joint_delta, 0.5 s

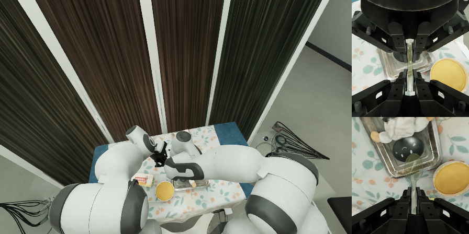R joints 15 -7 25 -149 17 151 90, 359 54 171, 6 17 -98, -94 33 0, 8. L joints 6 -9 -16 -149 -41 126 85, 374 96 176, -18 -47 -86, -94 34 0, 9. Camera -82 52 1092, 67 -4 -74, -9 -100 -3

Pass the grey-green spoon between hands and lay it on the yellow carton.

R499498502499498499502496 L498493504496501497500492
